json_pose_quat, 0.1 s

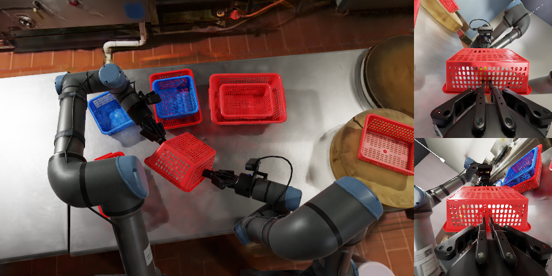R 410 -24 192, 36 91 -23, 48 -39 -79, 12. L 520 125 183, -76 -62 -17, -49 38 78, 12. Camera 161 25 1255, 34 -5 -94, -2 -100 4
{"right": {"position": [0.410, -0.024, 0.192], "rotation": [0.545, -0.777, -0.100, -0.299], "gripper": 0.012}, "left": {"position": [0.520, 0.125, 0.183], "rotation": [0.639, 0.550, -0.532, -0.077], "gripper": 0.012}}

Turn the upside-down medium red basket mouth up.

{"right": {"position": [0.415, -0.012, 0.203], "rotation": [0.583, -0.760, -0.018, -0.285]}, "left": {"position": [0.526, 0.130, 0.193], "rotation": [0.664, 0.568, -0.468, -0.130]}}
